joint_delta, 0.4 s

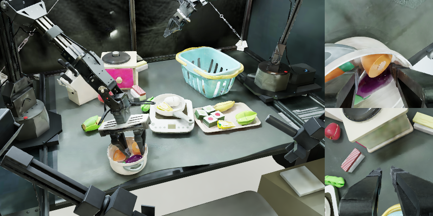R joints -42 -8 27 39 34 -25, 230 -90 209, 16 72 -68, 78 -51 -36, 9. L joints -36 6 38 -3 26 -96, -232 166 35, -22 -26 -94, -44 -83 34, 34. Camera -880 302 635, 79 -27 -56, -32 -95 0

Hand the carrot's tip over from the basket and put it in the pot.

R500500500500500500499 L499398495508611492505
